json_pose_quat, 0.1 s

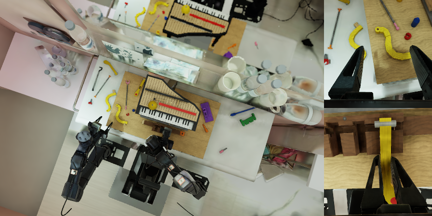R 244 -7 119, 42 1 -91, 5 -100 1, 13. L 214 327 201, 81 -11 -58, -13 -99 0, 59. Camera 329 46 1296, 6 2 -100, 36 -93 0
{"right": {"position": [0.244, -0.007, 0.119], "rotation": [0.001, -0.977, -0.026, -0.214], "gripper": 0.013}, "left": {"position": [0.214, 0.327, 0.201], "rotation": [0.030, 0.886, -0.060, 0.459], "gripper": 0.059}}

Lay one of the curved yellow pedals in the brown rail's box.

{"right": {"position": [0.243, -0.006, 0.119], "rotation": [0.002, -0.977, -0.028, -0.212], "gripper": 0.000}}
